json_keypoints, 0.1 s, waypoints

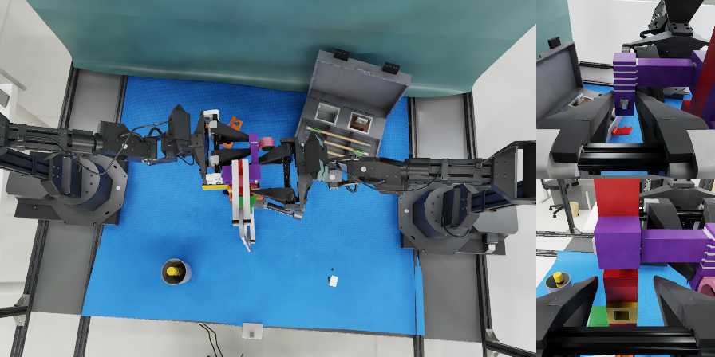R 3 13 283, -13 98 -14, 99 13 -1, 51. L 68 30 299, 15 -99 -3, -99 -15 4, 18. Camera -195 -21 1047, 25 1 -97, 8 -100 1
{"right": {"points": [18.2, -105.0, 299.7, -32.4, 8.4, 283.3, 38.4, 17.4, 282.6]}, "left": {"points": [49.6, 148.2, 302.5, 49.5, 26.7, 299.3, 86.5, 32.5, 297.7]}}

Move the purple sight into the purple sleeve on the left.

{"right": {"points": [15.7, -103.7, 305.7, -35.6, 9.6, 290.9, 35.6, 19.1, 291.0]}, "left": {"points": [49.6, 148.4, 302.5, 58.2, 28.3, 299.3, 78.0, 31.4, 298.4]}}
